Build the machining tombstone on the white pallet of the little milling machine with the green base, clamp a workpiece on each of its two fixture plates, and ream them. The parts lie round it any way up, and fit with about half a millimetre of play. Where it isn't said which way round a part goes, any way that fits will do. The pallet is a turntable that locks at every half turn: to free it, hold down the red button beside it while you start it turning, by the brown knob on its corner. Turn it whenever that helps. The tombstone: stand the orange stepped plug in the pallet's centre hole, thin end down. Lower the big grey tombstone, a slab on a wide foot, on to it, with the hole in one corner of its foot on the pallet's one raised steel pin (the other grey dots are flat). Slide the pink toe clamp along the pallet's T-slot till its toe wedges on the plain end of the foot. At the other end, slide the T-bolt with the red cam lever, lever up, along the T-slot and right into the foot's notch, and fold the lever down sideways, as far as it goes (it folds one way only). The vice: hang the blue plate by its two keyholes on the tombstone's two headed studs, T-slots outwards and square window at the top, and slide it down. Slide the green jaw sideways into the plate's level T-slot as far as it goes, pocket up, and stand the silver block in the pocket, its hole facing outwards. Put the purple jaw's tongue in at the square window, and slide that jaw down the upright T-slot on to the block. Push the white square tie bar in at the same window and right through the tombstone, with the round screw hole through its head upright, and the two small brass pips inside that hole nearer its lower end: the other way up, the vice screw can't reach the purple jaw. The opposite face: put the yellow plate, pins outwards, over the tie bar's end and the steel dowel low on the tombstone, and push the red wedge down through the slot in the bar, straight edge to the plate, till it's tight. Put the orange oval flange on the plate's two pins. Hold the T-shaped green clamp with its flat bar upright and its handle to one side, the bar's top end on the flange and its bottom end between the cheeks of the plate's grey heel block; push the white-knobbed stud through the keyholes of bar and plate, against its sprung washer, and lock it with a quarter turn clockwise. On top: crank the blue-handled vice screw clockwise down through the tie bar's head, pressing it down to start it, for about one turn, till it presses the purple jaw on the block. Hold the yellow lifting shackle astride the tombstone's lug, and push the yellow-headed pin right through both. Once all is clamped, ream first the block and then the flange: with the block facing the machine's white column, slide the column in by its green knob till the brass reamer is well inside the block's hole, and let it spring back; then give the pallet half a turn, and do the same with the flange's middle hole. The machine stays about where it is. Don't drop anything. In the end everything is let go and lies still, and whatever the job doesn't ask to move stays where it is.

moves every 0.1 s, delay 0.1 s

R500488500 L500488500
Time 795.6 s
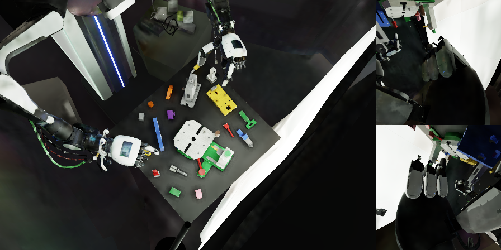C574 R461789309547572552412531537094 L524773374432520430570488429095

R500476501 L503474500
R502470512497491500460 L518478510500497493465
R504471523494483500460 L534489522501495486465
R505486533492477502461 L544510529507495484476
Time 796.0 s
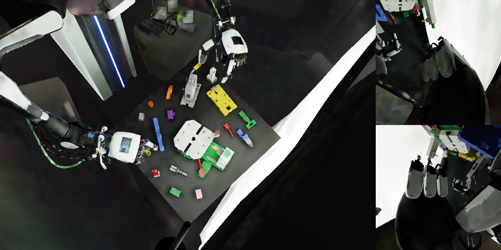C574 R461780314539574555408530525068 L527767377434525429569484430072

R506498539491474505476 L547520530509497483490
R507506543490473506488 L541519525508498486500
R509508543488473505500 L533514520507498489500
R510509545486473504500 L518506510503499494500
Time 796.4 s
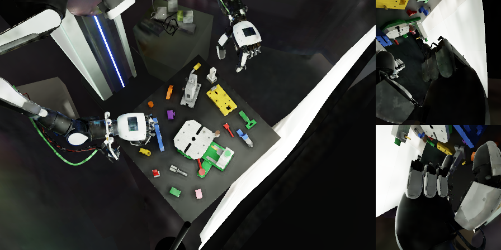C574 R462782329511584553404522485045 L542775387443545431568480430062

R511508545485473503500 L508499503
R511508546484474502500 L504497500
R512509546482474500500 L504497500
R510517542485477501500 L504498500
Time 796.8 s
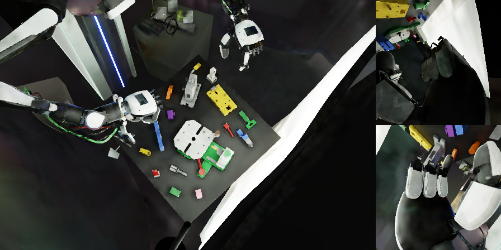C574 R464787345490594532414508449045 L543776387443546432568479429062

R508524539487480503500 L504497500
R504525526493488503500 L503498500
R503521515498494500500 L502499501
R500514508
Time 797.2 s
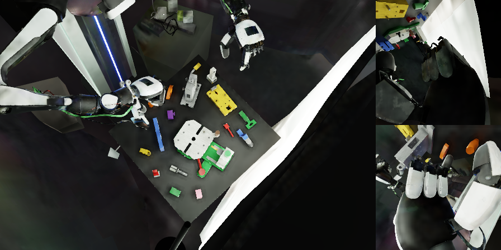C574 R467794354484597518425500433045 L544775387444546432568479430062

R499507503
R500502500
hold
hold
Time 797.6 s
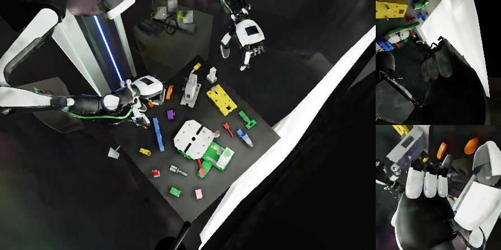C574 R466796356483597519426500433045 L544775387444546432568478430062

R500507500500501501495
R500512501500501501495
R499514502
R499509503
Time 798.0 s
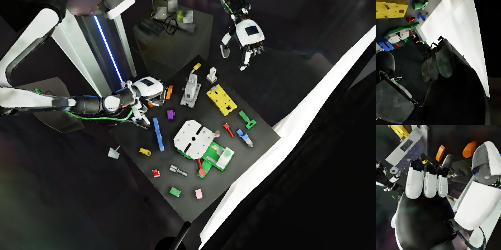C574 R466799355483597519425500434042 L544775387444546432568478430062

R499508503
R499507502
R498509502
R499509502
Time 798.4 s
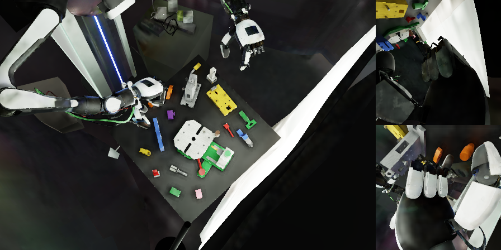C574 R466802356483597519425500434041 L544775387444546432568478430062

R499509502
R499507501
R499504501501501500461
R500501500501501500461
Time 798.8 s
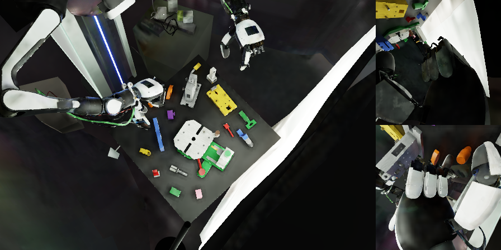C574 R466804356483597519425500434026 L544775387444546432568478430062

R500500501501500500478
R500500500500500500489
R500500500500500500489
R500500500500500500489
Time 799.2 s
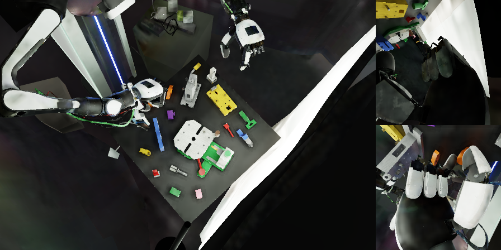C574 R466804356483597520424500434015 L544775387444546432568478430062

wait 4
R500500500500500500514
R500500500500500500514
R500500500500500500510
R500500500500500500506
R500500500500500500505
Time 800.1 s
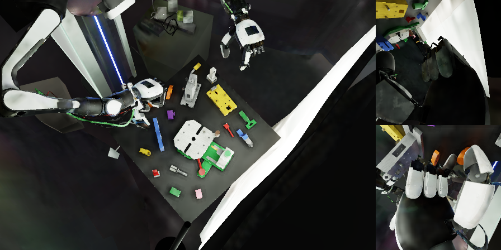C574 R466804357483597520425500434018 L544775387444546432568478430062

R500500500500500500505
R500500501500500500505
R500501500500500500505
R500503501500500500505
R500503501500500500480
R500501500500500500480
R500500499500500500486
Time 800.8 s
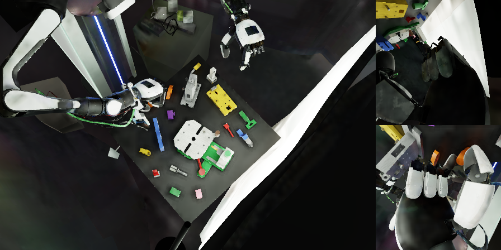C574 R466805357483597520425500434017 L544775387444546432568478430062

R500500499500500500487
R500500499500500500487
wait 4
R500492500
R500484500
R505473495499501497490
R509465493499501494490
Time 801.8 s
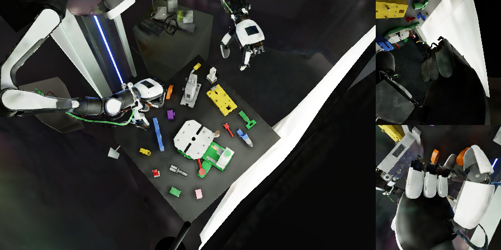C574 R465801356482596521424500435017 L544775387444546432568478430062

R518471485500502494490
R525479478500503495490
R530485474500503495490
R521491483500502496490
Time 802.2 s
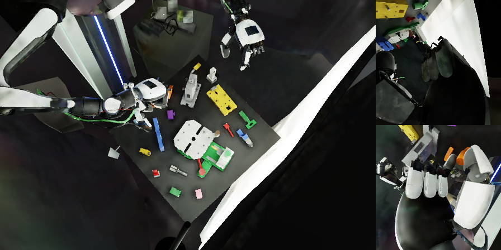C574 R471793351488597522422504438017 L544775387444546432568478430062

R521493485500501498490
R525494483501502499490
R533492478500502497490
R522494484
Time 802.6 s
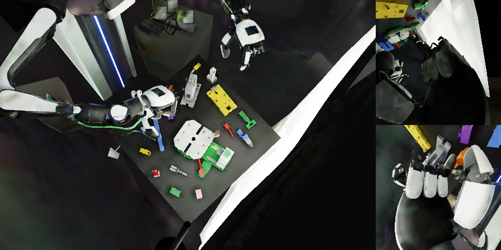C574 R480791343490597523420506441017 L544775387444546432568478430062

R522494486500501499490
R526494483501502500490
R533492479500503499490
R523495485
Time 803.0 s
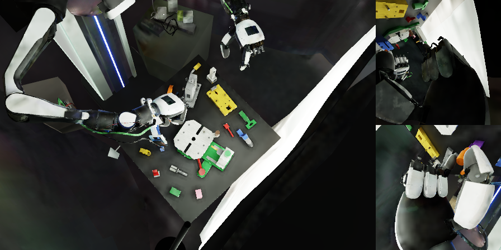C574 R488789336491597524417506444017 L544775387444546432568478430062

R523495487500502499490
R526495484501503501490
R532494479500504501490
R524495485
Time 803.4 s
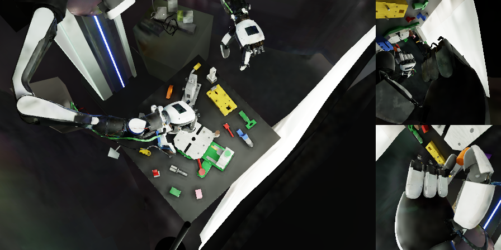C574 R498787327491597525414505450017 L544775387444546432568478430062

R520501490499502501490
R518506491500502503490
R520507491499502502490
R518505492499502502490
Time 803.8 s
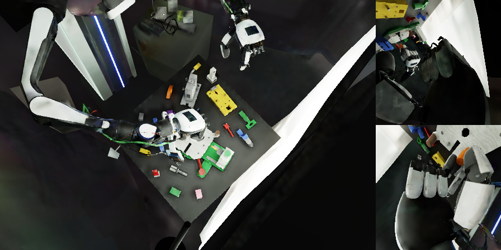C574 R503789322489596524412502452017 L544775387444546432568478430062

R513502496
R508504500
R504506502
R502508502500500500490
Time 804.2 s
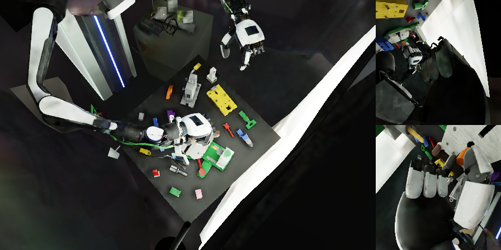C574 R507790320489597523411501454017 L544775387444546432568478430062

R500509502
R500509502
R501508501500500501490
R501506501
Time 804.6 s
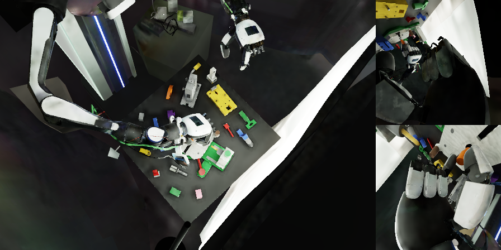C574 R507793320488597523411501454017 L544775387444546432568478430062

R502503501
R501501501
hold
hold
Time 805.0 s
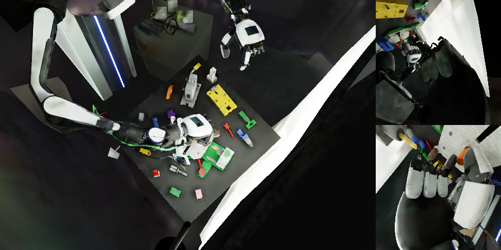C574 R507795320488596524411500454017 L544775387444546432568478430062

hold
R501500503500501499490
R502500505
R501500504
R500500503
hold
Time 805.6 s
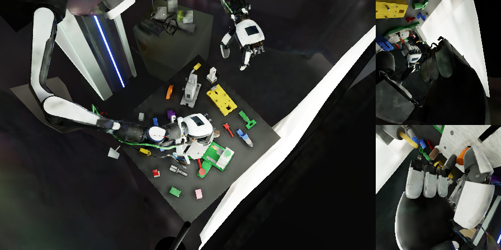C574 R508795321489597523411501455017 L544775387444546432568478430062

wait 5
R500501500500501499490
R500503500
R499504500
R498504500
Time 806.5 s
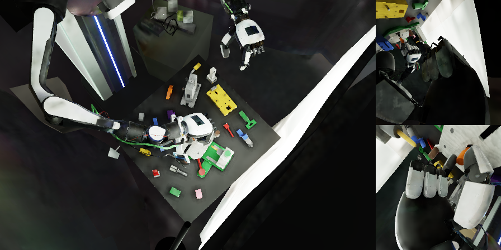C574 R508795321490597524411501455017 L544775387444546432568478430062

R500504501
R502504501
R501506500
R500507500
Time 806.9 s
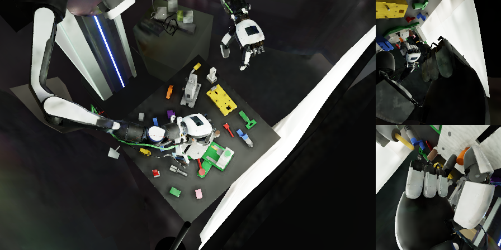C574 R508797321490597523410501456017 L544775387444546432568478430062

R500507501
R500507501
R501506500
R500505500
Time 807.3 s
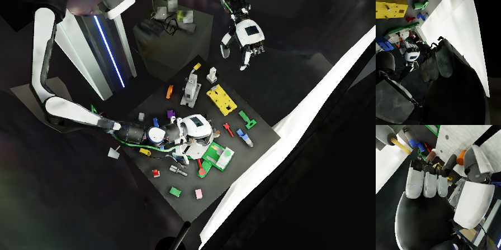C574 R508799321490597524410502456017 L544775387444546432568478430062

R500500500
R500500500
hold
hold
